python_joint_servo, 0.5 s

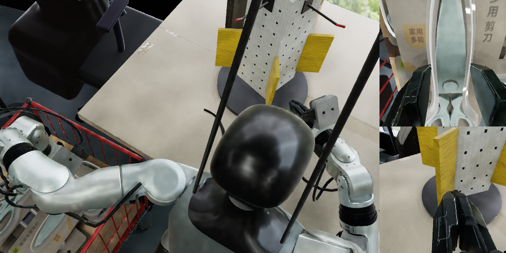R joints -39 -27 11 -33 45 56 9, 313 18 171, 55 81 -18, 83 -56 -2, 0. L joints 71 61 60 32 15 -67 -60, -54 427 53, -1 0 -100, -100 -9 1, 37. Camera -213 -34 870, 44 27 -86, 52 -86 0
right.servo_j([-0.681, -0.467, 0.193, -0.568, 0.783, 0.979, 0.163])
right.gripper.move(0.000)
left.servo_j([1.244, 1.061, 1.044, 0.565, 0.270, -1.176, -1.040])
left.gripper.move(0.037)

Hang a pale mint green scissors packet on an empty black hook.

left.servo_j([1.319, 0.976, 1.186, 0.315, 0.035, -1.036, -1.029])
left.gripper.move(0.000)
